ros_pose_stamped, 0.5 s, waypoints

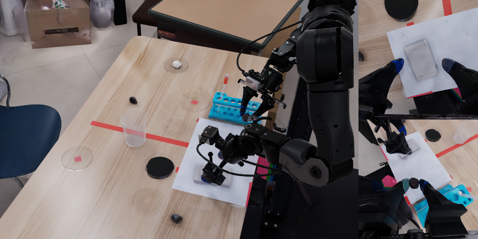R 143 -52 97, 35 65 -67, 88 -48 0, 23. L 200 114 35, 48 -13 -87, -25 -97 0, 89. Camera 77 856 912, 21 -70 -68, -96 -29 1
right_pose: {position: {x: 0.1430, y: -0.0519, z: 0.0972}, orientation: {x: -0.787, y: -0.466, z: -0.348, w: 0.208}}
right_gripper: {position: 0.0230}
left_pose: {position: {x: 0.1996, y: 0.1139, z: 0.0352}, orientation: {x: 0.958, y: -0.122, z: 0.256, w: 0.034}}
left_gripper: {position: 0.0890}

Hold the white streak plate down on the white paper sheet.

right_pose: {position: {x: 0.1429, y: -0.0519, z: 0.0973}, orientation: {x: -0.788, y: -0.462, z: -0.348, w: 0.211}}
right_gripper: {position: 0.0000}
left_pose: {position: {x: 0.2005, y: 0.1126, z: 0.0438}, orientation: {x: 0.958, y: -0.118, z: 0.257, w: 0.033}}
left_gripper: {position: 0.0861}
